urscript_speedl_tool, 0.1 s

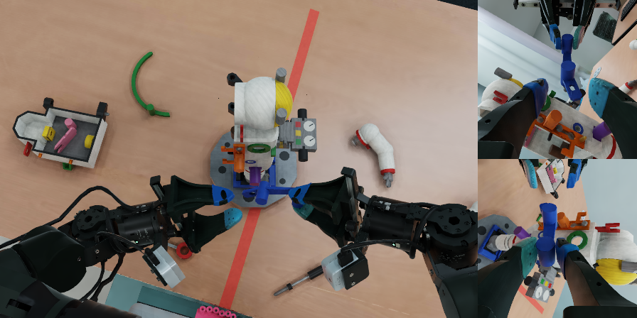R 80 669 164, -86 39 33, -25 -88 40, 15. L -12 692 160, 96 -22 15, 26 88 -40, 35. Camera 912, 0 95 31, 100 0 0

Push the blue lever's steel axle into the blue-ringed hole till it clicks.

speedl(in_tool([0.000, 0.000, 0.000, 0.00, 0.00, 0.00]), a=5) # right
rq_move(255) # right
speedl(in_tool([0.000, 0.000, 0.000, 0.00, 0.00, 0.00]), a=5) # left
rq_move(160) # left
